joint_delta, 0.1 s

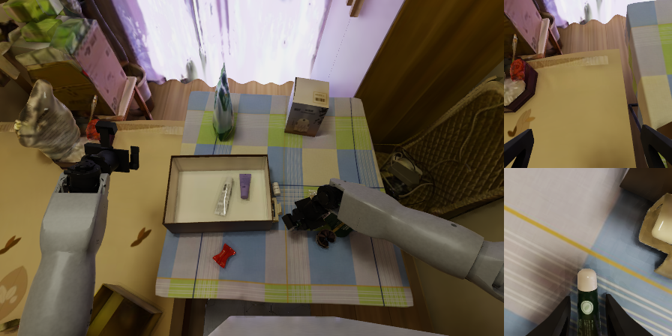R joints -28 -43 71 90 17 -11 58, 396 -114 15, -15 32 -94, 90 44 0, 28. L joints -11 24 11 -104 12 44 8, 563 443 215, 78 8 -62, -1 -99 -15, 89. Torso joints -170. Base. Head 0 62. Camera 159 61 860, 47 -2 -88, 1 -100 2

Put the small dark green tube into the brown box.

R500500500500500500500492 L500500500500500500500499 B500500500
